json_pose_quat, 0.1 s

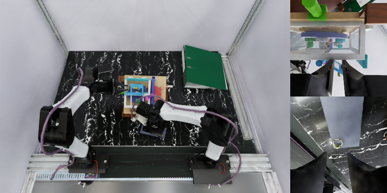R 145 -62 58, 2 3 -100, 94 -34 0, 39. L 345 125 181, 37 -73 -58, 82 -3 57, 16. Camera -178 10 968, 51 1 -86, 0 -100 -1
{"right": {"position": [0.145, -0.062, 0.058], "rotation": [0.010, -0.817, -0.577, -0.016], "gripper": 0.039}, "left": {"position": [0.345, 0.125, 0.181], "rotation": [0.454, 0.714, 0.528, -0.075], "gripper": 0.016}}

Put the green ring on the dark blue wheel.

{"right": {"position": [0.145, -0.063, 0.053], "gripper": 0.034}}
